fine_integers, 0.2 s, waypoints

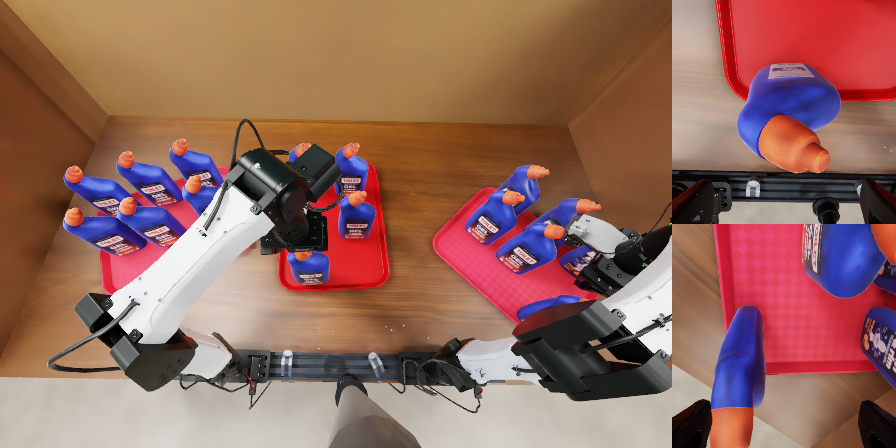R 173 -488 253, 5 -6 -100, 70 -71 8, 72. L 217 74 254, 5 -5 -100, 7 -100 5, 71. Camera 5 6 811, 42 -1 -91, 1 -100 1
17334,-48820,25272,28312,11638,393,7182,21687,7427,25368,30910,1149,750,7143

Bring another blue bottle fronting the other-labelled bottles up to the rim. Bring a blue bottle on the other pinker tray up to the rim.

18934,-48800,25672,28276,11397,269,7208,22674,8439,25868,29312,9311,628,7188
